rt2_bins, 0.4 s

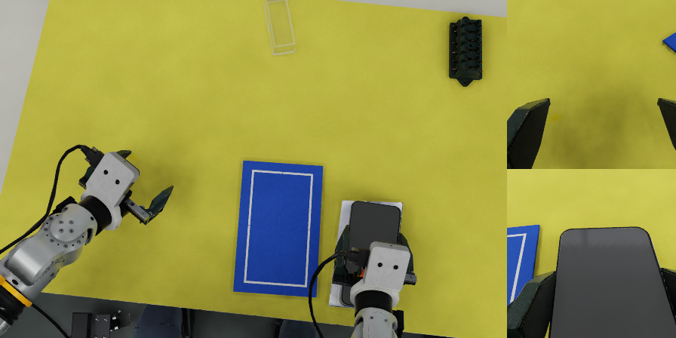R 242 -191 53, 87 -7 -49, -9 -100 -2, 74. L 312 143 60, 65 -48 -59, -58 -81 1, 79. Camera 144 -25 976, 20 1 -98, 7 -100 0

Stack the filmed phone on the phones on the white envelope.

0 128 129 128 128 128 128 63 128 128 128 128 128 128 0
